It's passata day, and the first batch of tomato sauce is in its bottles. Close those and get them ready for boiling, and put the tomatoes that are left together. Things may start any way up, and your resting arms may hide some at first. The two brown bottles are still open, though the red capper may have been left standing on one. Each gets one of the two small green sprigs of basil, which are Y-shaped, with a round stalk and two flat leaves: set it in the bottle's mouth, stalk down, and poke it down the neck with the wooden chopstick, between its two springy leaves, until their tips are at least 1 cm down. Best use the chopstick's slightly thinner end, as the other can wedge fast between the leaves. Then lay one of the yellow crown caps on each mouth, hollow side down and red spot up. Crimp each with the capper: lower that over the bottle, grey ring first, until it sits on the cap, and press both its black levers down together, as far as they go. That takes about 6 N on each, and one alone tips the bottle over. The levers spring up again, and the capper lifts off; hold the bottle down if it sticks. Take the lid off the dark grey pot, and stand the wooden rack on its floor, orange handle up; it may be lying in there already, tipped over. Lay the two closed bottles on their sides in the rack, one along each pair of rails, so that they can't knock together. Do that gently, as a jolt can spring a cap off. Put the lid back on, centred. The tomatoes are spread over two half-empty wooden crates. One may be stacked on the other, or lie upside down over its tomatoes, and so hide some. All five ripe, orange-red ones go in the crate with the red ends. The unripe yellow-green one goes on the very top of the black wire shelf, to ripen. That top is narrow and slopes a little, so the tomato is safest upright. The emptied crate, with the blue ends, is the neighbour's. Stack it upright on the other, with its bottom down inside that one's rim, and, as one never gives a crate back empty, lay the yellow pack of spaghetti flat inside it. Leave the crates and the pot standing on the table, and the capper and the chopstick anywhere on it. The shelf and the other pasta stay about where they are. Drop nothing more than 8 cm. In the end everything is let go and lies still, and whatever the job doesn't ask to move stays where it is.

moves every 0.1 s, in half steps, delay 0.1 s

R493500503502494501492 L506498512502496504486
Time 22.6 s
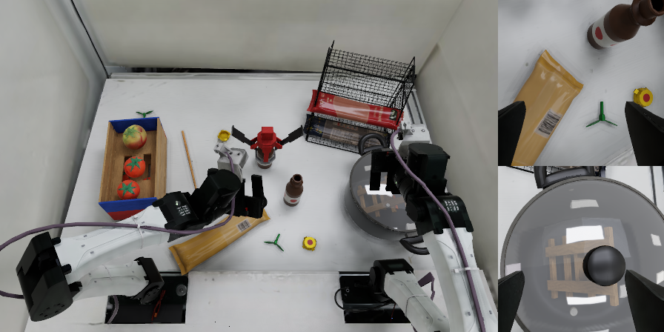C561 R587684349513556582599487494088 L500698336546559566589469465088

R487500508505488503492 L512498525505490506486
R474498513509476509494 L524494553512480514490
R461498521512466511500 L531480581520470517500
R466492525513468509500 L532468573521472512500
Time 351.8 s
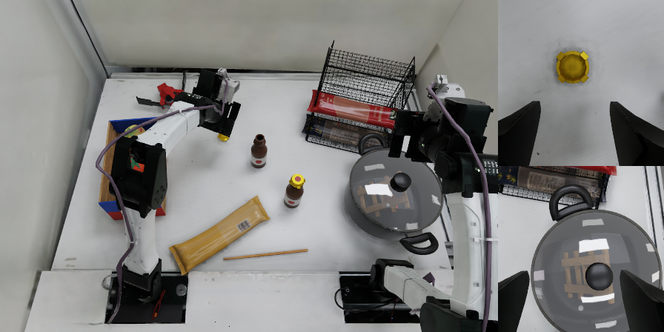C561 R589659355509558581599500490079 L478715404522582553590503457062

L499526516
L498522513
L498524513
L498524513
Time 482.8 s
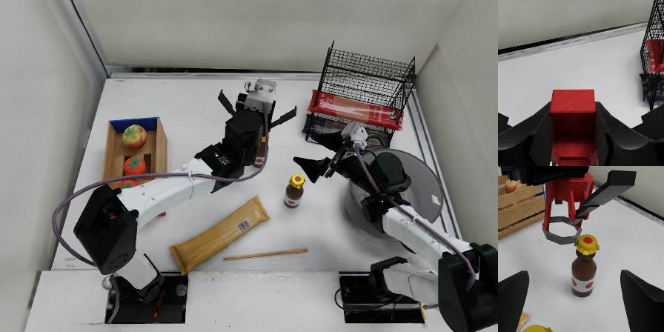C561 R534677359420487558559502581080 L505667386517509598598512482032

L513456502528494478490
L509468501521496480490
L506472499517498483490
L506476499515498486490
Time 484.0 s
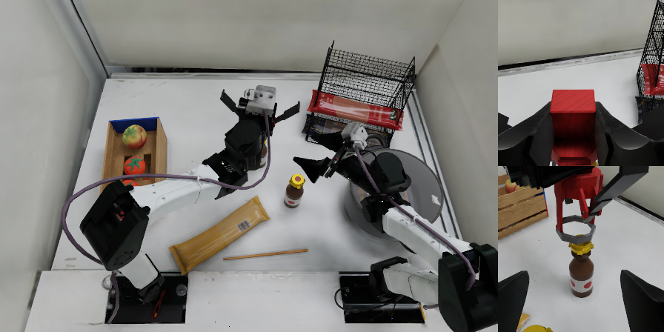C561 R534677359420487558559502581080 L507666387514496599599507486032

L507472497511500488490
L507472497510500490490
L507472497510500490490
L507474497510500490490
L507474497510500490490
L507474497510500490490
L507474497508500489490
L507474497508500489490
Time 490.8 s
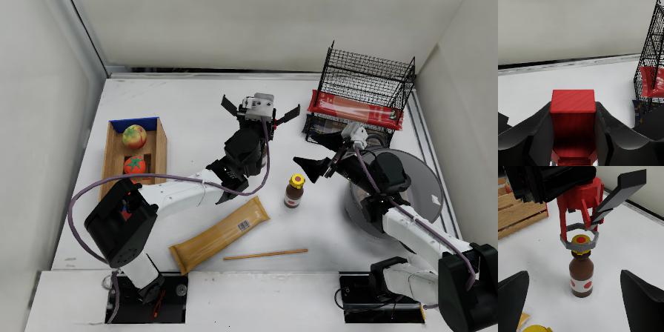C561 R534677359420487558559502581080 L508669386513492599599503487032

L503500502
L503498502
L503496502
L504498501
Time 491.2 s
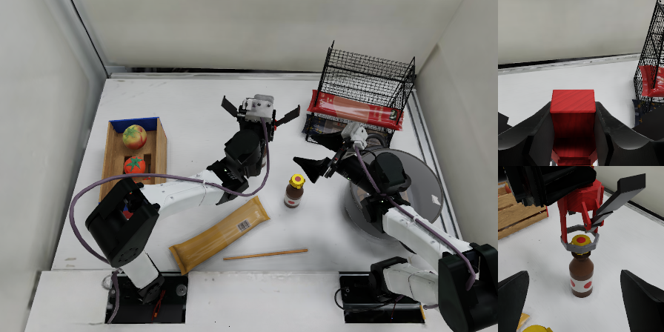C561 R534677359420487558559502581080 L508670386513492599599503487032

L504498501
L504498501
L504498501
L504498501
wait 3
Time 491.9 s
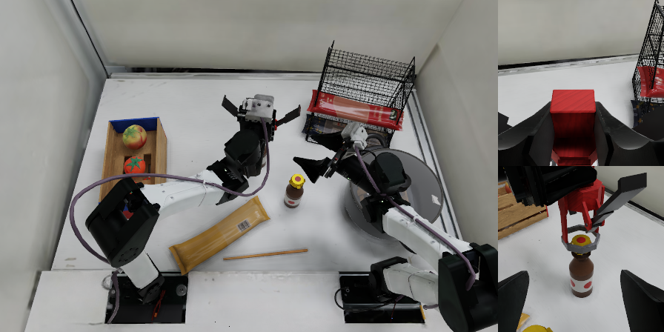C561 R534677359420487558559502581080 L508670386514491599599502486032

hold
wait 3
L504502498
L509504494
L506504495
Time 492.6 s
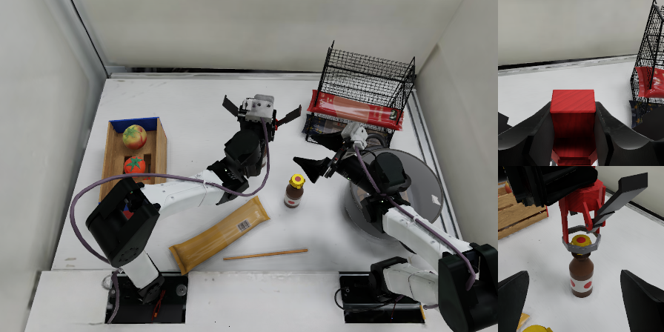C561 R534677359420487558559502581080 L508670386514491599599502486032

L503502495
L502498497
L501498496
L501498496
L501498496
L501498496
L501498496
hold
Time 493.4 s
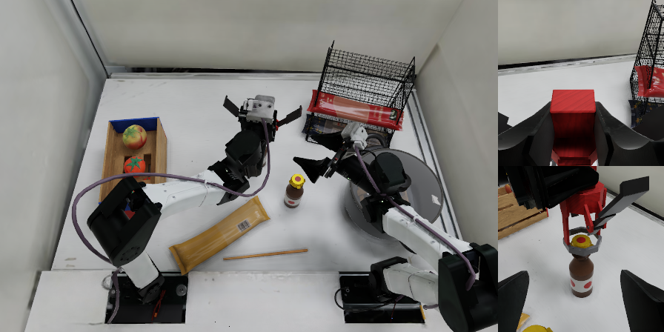C561 R534677359420487558559502581080 L509670386514491599599502486032

hold
hold
hold
hold
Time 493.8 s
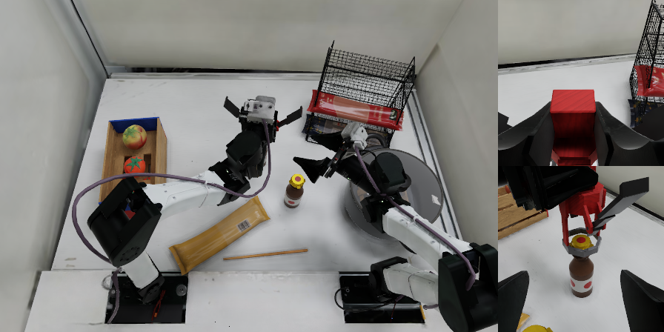C561 R534677359420487558559502581080 L509670386514491599599502486032

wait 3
L496502502
L495506504
L493510503
L492516504
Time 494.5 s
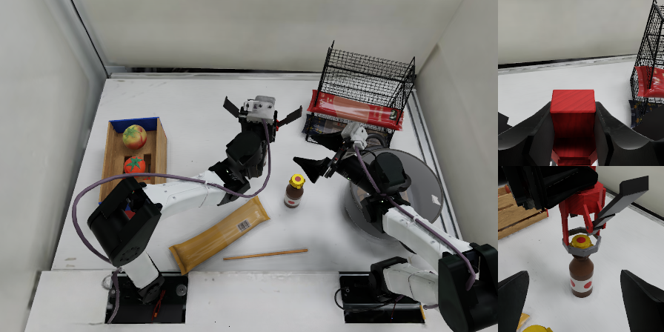C561 R534677359420487558559502581080 L509670386513491599599501487032

L493520503
L495518504
L498514503
L499512504
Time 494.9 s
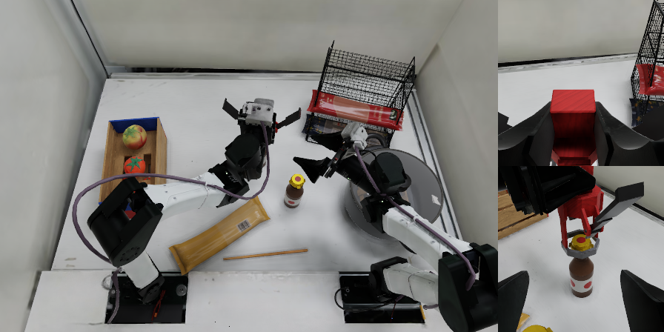C561 R534677359420487558559502581080 L508672385513491599599501487032

L499512504
L499512504
L499514504
L499514504
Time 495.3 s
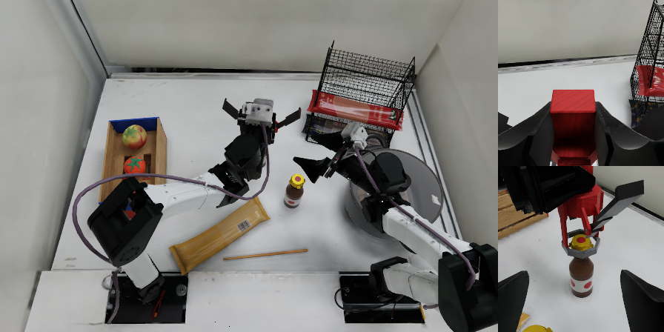C561 R534677359420487558559502581080 L508671385513490599599501487032

L502514504
L501514506
L501514506
L499514504
L500512503
L500512503
L499512504
L499512504
L499512504
L499512504
L499512504
L500512503
L500508503
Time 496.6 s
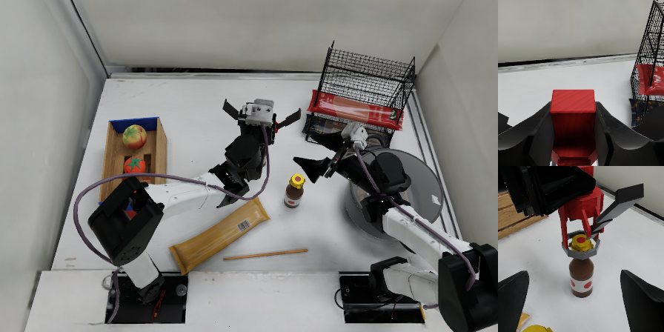C561 R534677359420487558559502581080 L509672386514490599599501486032

L500504503
hold
hold
hold
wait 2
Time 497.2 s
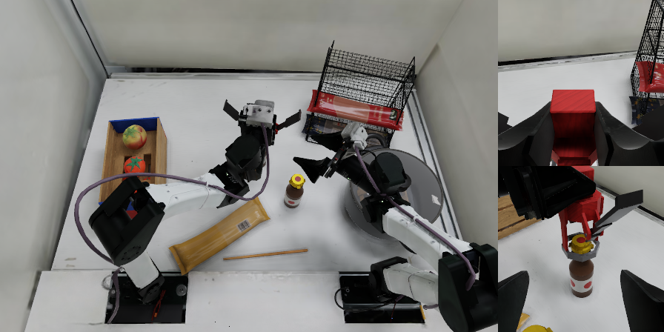C561 R534677359420487558559502581080 L509673386514491599599502486032

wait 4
L500502500
L499506502
L500512500
L500516500
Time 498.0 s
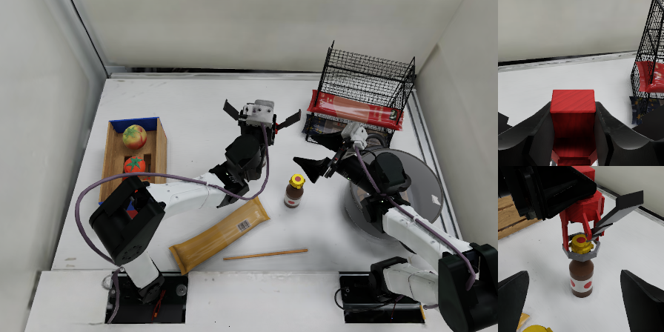C561 R534677359420487558559502581080 L509673386514491599599502486032

L498518499
L498518499
L498514499
L500512500
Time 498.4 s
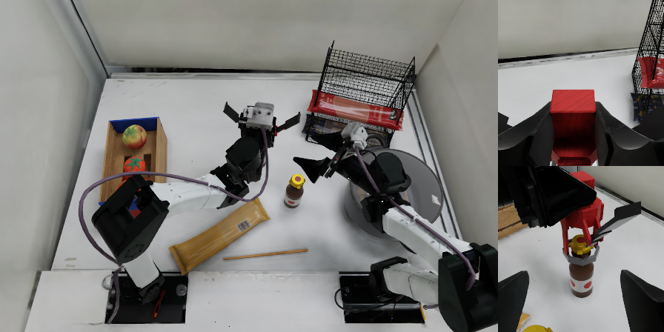C561 R534677359420487558559502581080 L509676386514491599599502486032

L500508500
L500504500
hold
hold
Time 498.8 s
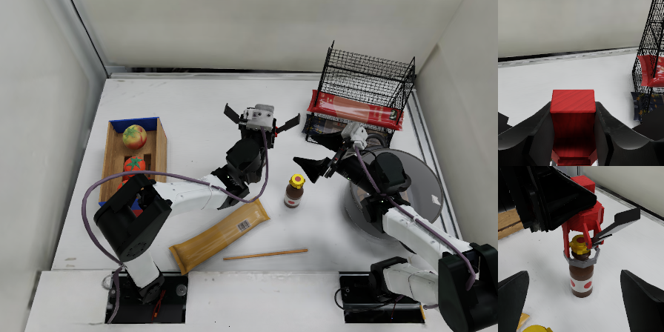C561 R534677359420487558559502581080 L509677386514491599599502486032

hold
hold
L498508499
L498512499
L498516499
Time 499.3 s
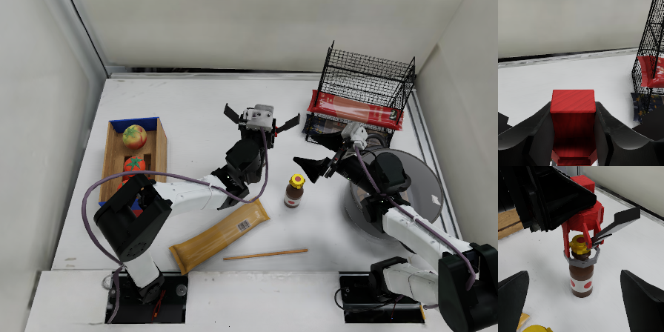C561 R534677359420487558559502581080 L509678386514491599599502486032

L500516500
L500516500
L500514500
L498514499
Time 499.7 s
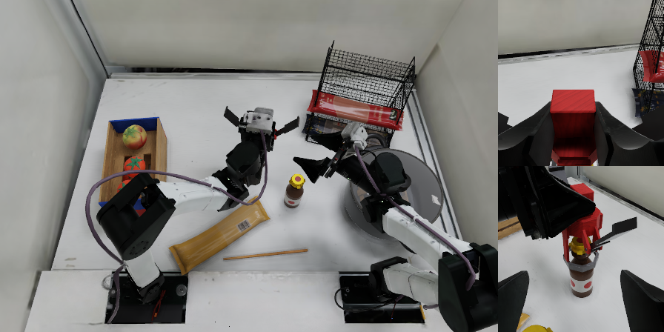C561 R534677359420487558559502581080 L509680386514491599599502486032

L498512499
L498508499
hold
hold
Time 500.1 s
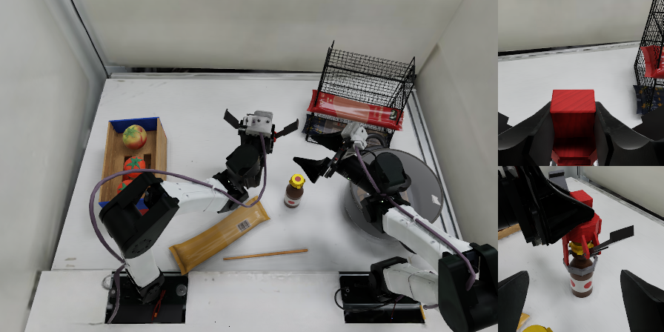C561 R534677359420487558559502581080 L508683386514491599599502486032

hold
hold
hold
hold
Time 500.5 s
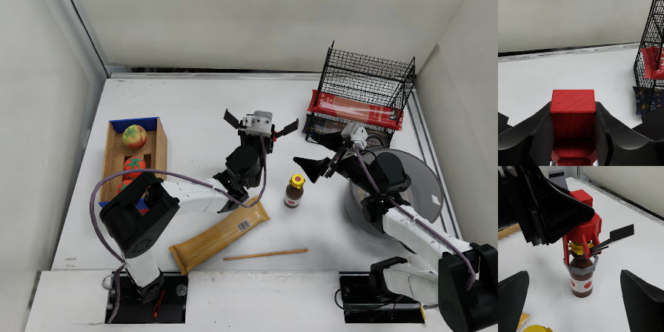C561 R534677359420487558559502581080 L508683386514491599599502486032

L500504500
L500508500
L502512501
L502514501
L502514501
L500514500
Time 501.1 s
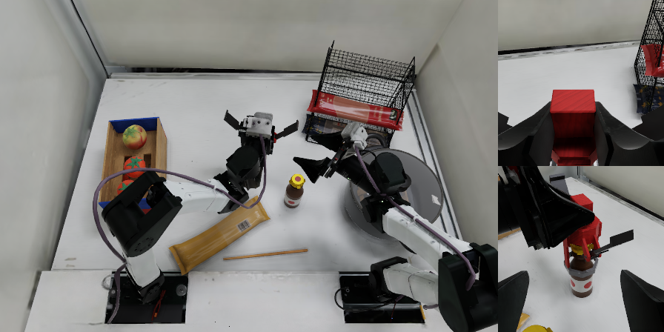C561 R534677359420487558559502581080 L509685386514491599599502486032

L500512500
L500510500
L502504501
hold
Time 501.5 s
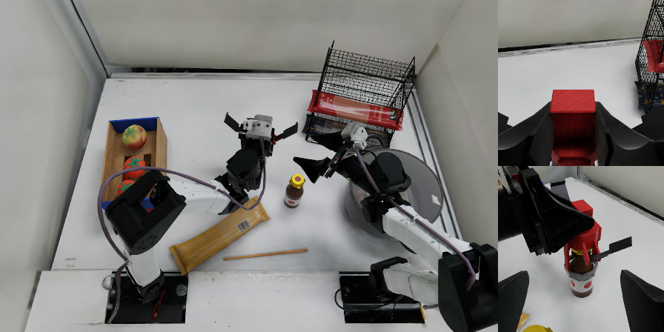C561 R534677359420487558559502581080 L509687386514491599599502486032

hold
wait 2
L501506498
L501510498
L501514498
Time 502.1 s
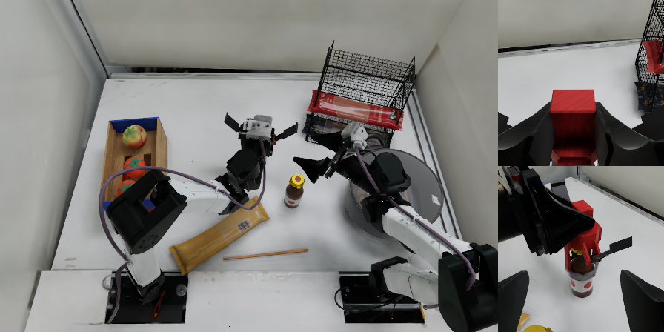C561 R534677359420487558559502581080 L509687386514491599599502486032

L501518498
L501522498
L501522498
L501516498
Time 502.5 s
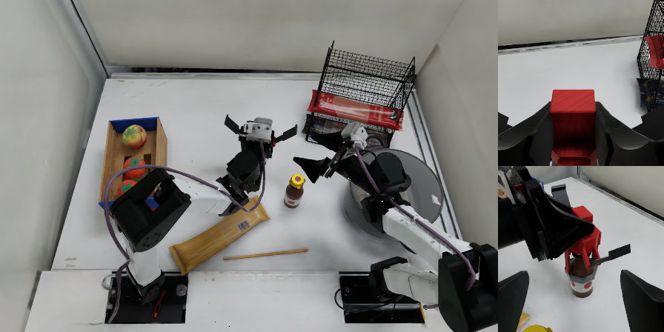C561 R534677359420487558559502581080 L508690386514491599599503486032

L501514498
L501516498
L500520497
L501520498
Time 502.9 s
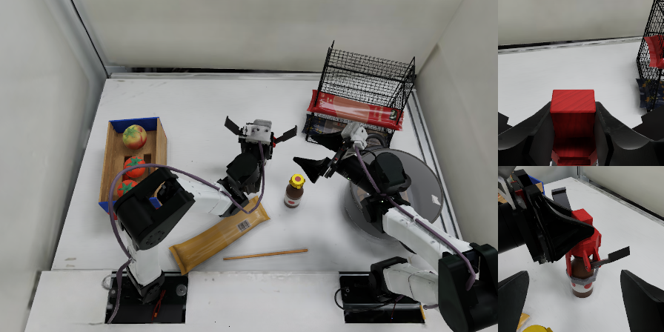C561 R534677359420487558559502581080 L508691386514489598599501486032

L501520498
L501520498
L500500500500500500490
hold
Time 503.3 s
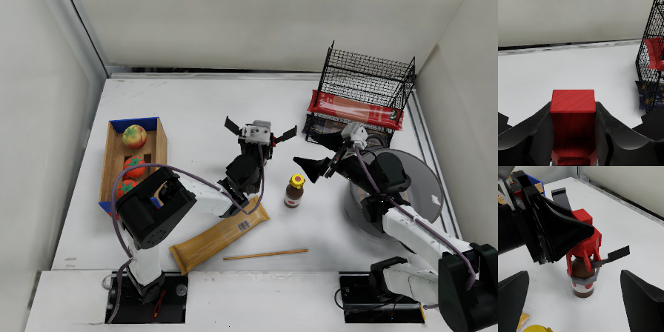C561 R534677359420487558559502581080 L508691386514488598599500486032

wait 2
L500500500500500500529
L500500500500500500529
L500500500500500500527
L500506500
L500508500
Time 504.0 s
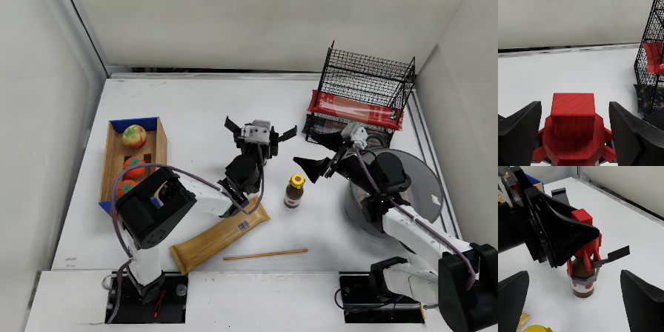C561 R534677359420487558559502581080 L508690386514487598599499486060

L500510500
L500510500
L502506487
L503504475
L498498454
L492490441
L490476444
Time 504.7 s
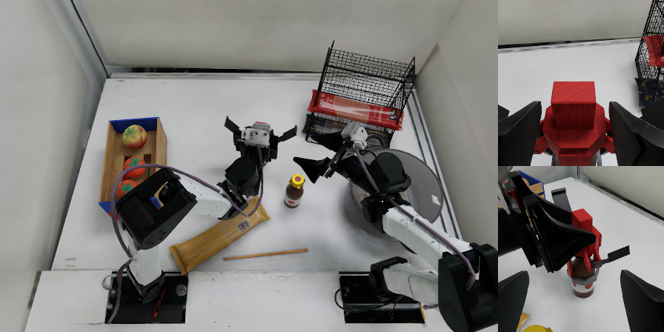C561 R534677359420487558559502581080 L508692383514489598599500486060

L487466452
L483472461
L483484461
L486488464
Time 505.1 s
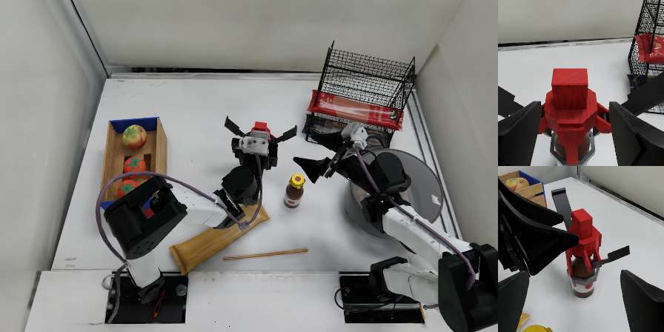C561 R534677359420487558559502581080 L508689377515488598599499485060

L487488469
L489486478
L488488479
L489488478498498503500
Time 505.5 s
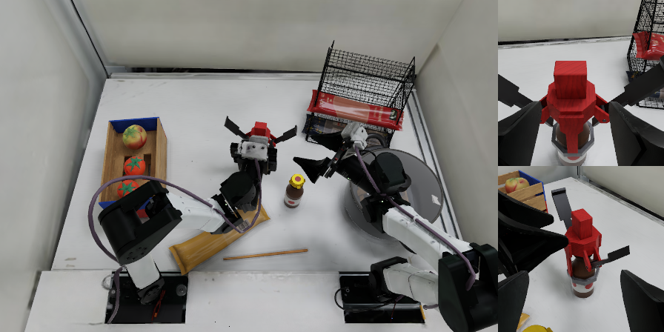C561 R534677359420487558559502581080 L507688373515488598599499485060

L490490473
L490490476
L494496481498498506500
L494504488497498508500
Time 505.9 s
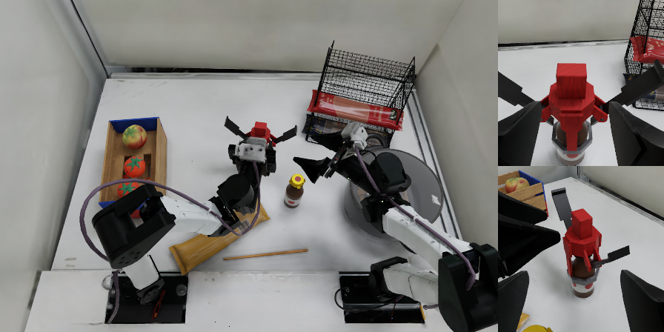C561 R534677359420487558559502581080 L506685371515486598599497485060

L494508491496496509500
L494506491497496508500
L494506491497498508500
L496506492497498508500
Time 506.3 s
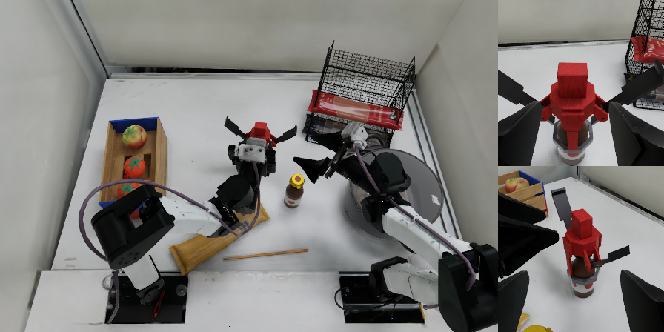C561 R534677359420487558559502581080 L506685371514487598599497485060

L496506492497498508500
L496506492497498508500
L497506490497498508500
L496506492497498508500
L497506490497498508500
L496506492497498508500
L496506492497498508500
L496506492495498507500
L496506492495498507500
L497506490497498508500
L497504490495498507500
L496504492495498507500
L496504492497498508500
L496504492498498506500
L496504492497498505500
L496502492497498505500
L496504492497498505500
L496502492497498505500
L496504492497498505500
R498498499495502497495 L495494494496500509460
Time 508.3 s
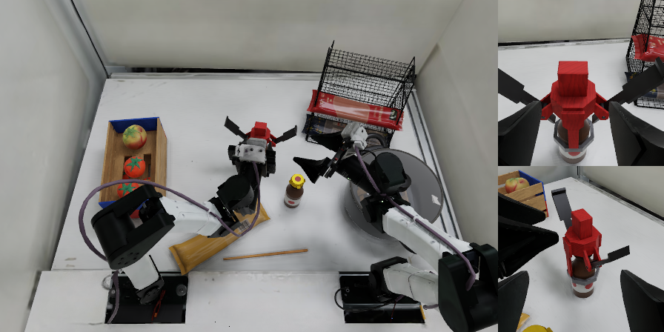C561 R534677359420487558559502581080 L506686370514487598599498485060

R497496498492506494495 L492484497494502513460
R498492499480512491490 L489462505490506522460
R502484504473518486490 L489442512486510527479
R504484505465524483490 L491434520480516532483
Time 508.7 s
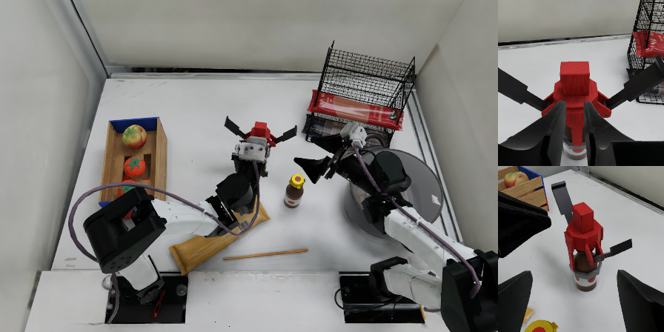C561 R534676359421491560560505580071 L505683370516490598599501484010

R508498506456528479490 L488444524475520536500
R511516505450530474490 L487482522464524541500
R515524503446532472490 L489514519455528544500
R517526500446532472490 L490534518449530542500
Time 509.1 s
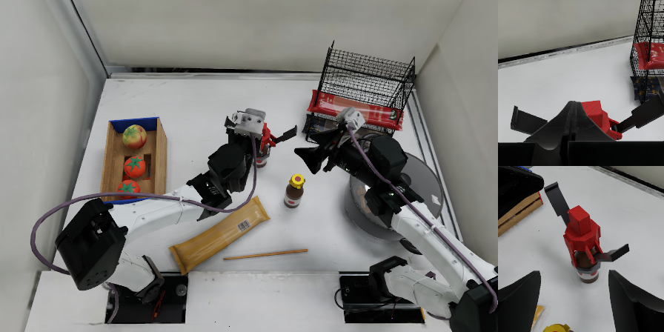C561 R532670360427506568568512572057 L502669376523498597597510477000

R518528498443532473490 L489538512446530538500
R518532498443534473490 L487538508444530534500
R521530495442534474490 L488540506444530531500
R519526491445534474490 L488546506443530533500
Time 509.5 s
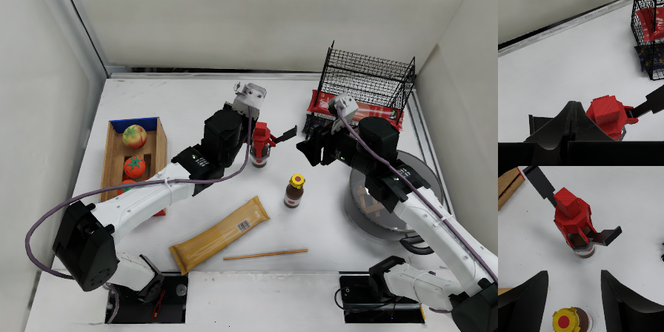C561 R532669361437529572578518560044 L499668382533520592591518464000

R521520488447532475490 L485550504443530533500
R512522501448532473490 L483552500442530530500
R505526511452532471490 L481554496443528526500
R490536532459528469490 L480560491446524518500
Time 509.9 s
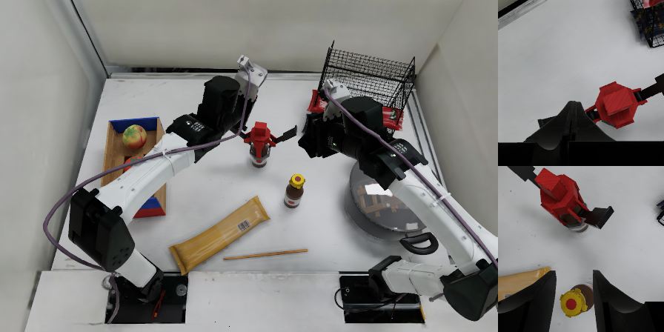C561 R531668363451552570587521545030 L497671388539544581585518450000

R479544544464524468490 L483562486449522513500
R480540547473522469490 L485556480456518511500
R481532545478518472490 L489540480465516508500
R486522537486516475491 L493524478477512506500
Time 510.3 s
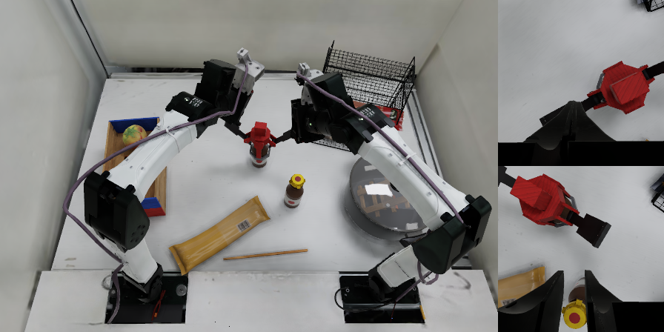C561 R525674373466569564593515534016 L495678390542562566580510441000

R491514530489514480493 L495512482482510505500
R494512523491512481495 L496506485488508504500
R496510517491510484495 L495502489490506503500
R496508512493508485500 L492504490490504503500
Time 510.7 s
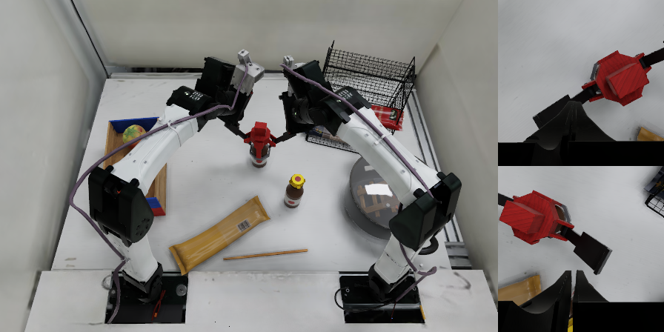C561 R522677379475575561595509529002 L495681389544567560578505437000

R497508508494508488500 L494502491492504504500
R498508506494508488500 L495500494495504504500
R495508507495506489500 L496498492495504504500
R494508508495506489500 L494498491
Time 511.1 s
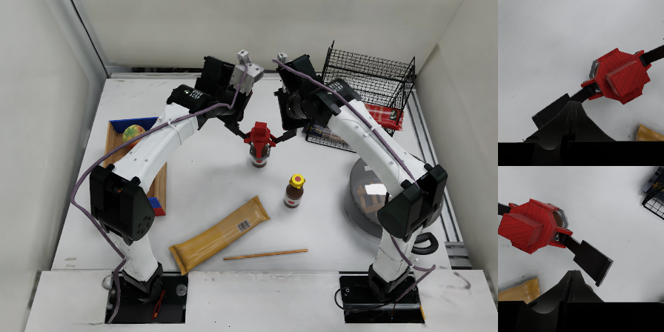C561 R521678382479577560596506527000 L495681389544568558577504437000

R495508507495506489500 L494498491
R499506502496506492500 L495498494
R502504497497506493500 L495498494
R505502493499504494500 L495496494
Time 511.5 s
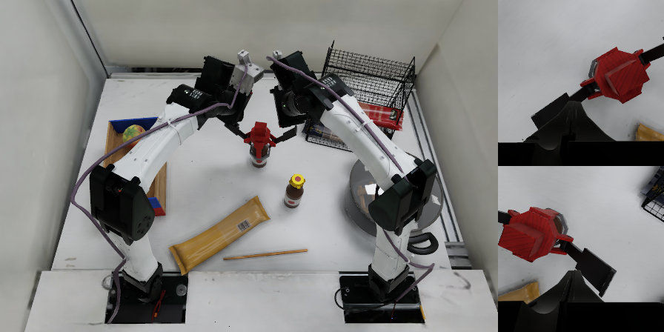C561 R519679384481579559596504526000 L495681389544568558577504437000

R503500495499504494500 L495496494
R503500495501504496500 L495496494
R503500495 L495496494
R502498497 L495498494
R502500497 L493498493
R502498497 L495498494
R502500497 L495498494
R502498497 L495498494
R502500497 L495498494
R502498497 L495498494
R502498497 L495498494
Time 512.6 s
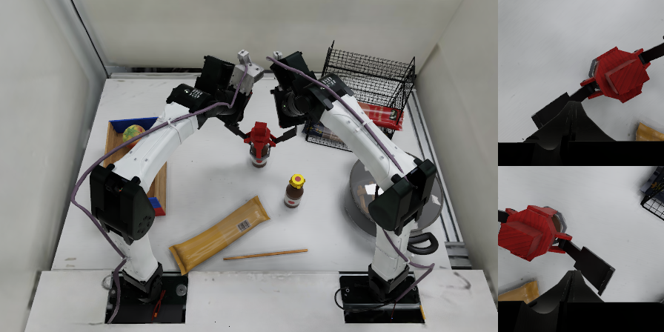C561 R520679384482579559597504526000 L494681389544569558577504436000

R502500497 L496498495
R502500497 L498500496
R502500497
R502500497
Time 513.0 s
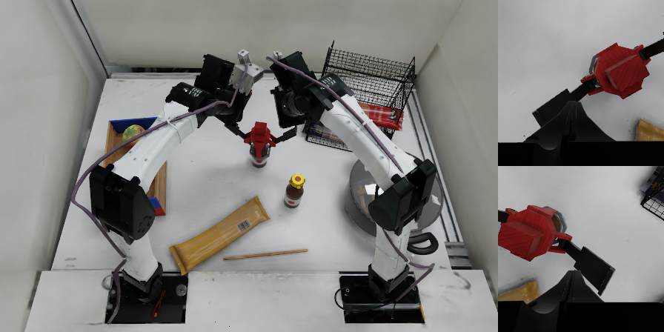C561 R520679384482579559597504526000 L494681388544570557577504436000

R502498497
R501500496
R501500496
hold
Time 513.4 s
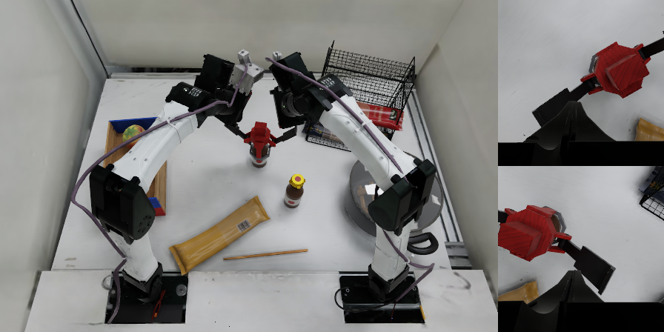C561 R520679383483579559597503525000 L494681388544570556576504436000

hold
hold
hold
R507508500 L497510500
R510516502 L493518503
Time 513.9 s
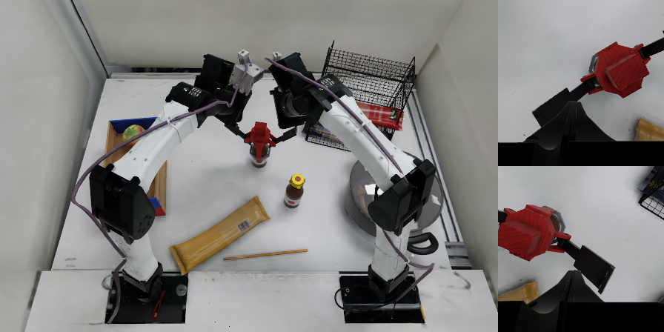C561 R520679383483579559597502524000 L494681388544570556576504436000

R515530503 L493518503
R517540504 L494518501
R520532507 L492528501
R521512508508500506500 L488538504
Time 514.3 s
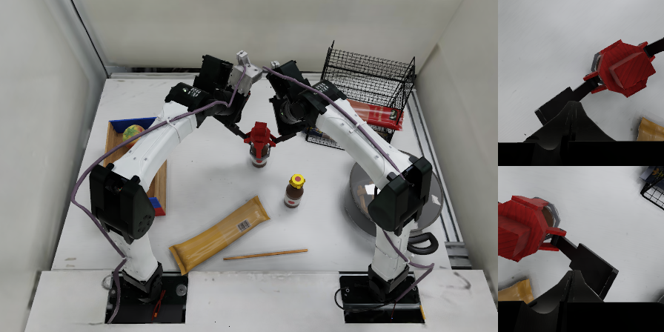C561 R521687382486582555597500524000 L493682388544570556576504436000

R528496509511500508500 L477544506
R536492511511500508500 L470534508
R538498509510498507500 L469520510508500496500
R537508506508496506500 L469514510510500497500
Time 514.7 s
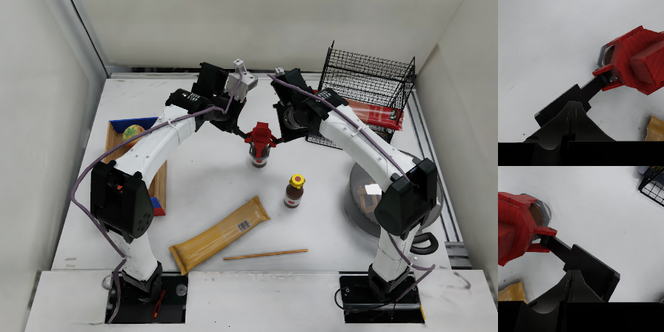C561 R524691382487582556597500522000 L490691389543573554577502436000

R534514504507496505500 L469510505510500497500
R529516503507494505500 L471508504510500497500
R525516506507494505500 L473512503510500497500
R523514506507494505500 L474516502508502499500
